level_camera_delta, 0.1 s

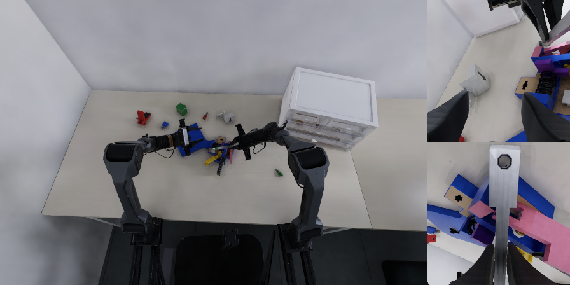R 73 917 454, -70 71 6, 25 33 -91, 10. L -73 873 492, 87 31 39, 16 57 -80, 46. Camera 992, -1 89 46, 100 1 0

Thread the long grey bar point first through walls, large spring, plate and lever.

R458450515514493521490 L500500500500500500501
